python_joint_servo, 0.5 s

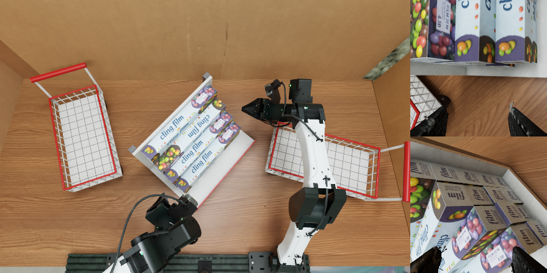R joints -3 125 116 -57 -50 13, 504 -152 210, 31 75 -59, 7 -64 -77, 50. L joints -58 60 54 -61 -38 0, 202 117 207, 68 6 -73, -55 -62 -57, 49. Camera 151 2 988, 32 0 -95, -1 -100 0
right.servo_j([-0.046, 2.188, 2.033, -0.998, -0.869, 0.221])
right.gripper.move(0.050)
left.servo_j([-1.008, 1.048, 0.949, -1.072, -0.659, -0.005])
left.gripper.move(0.049)

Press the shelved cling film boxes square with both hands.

right.servo_j([-0.047, 2.198, 2.042, -1.004, -0.872, 0.216])
left.servo_j([-1.008, 1.046, 0.949, -1.072, -0.661, -0.005])
left.gripper.move(0.050)
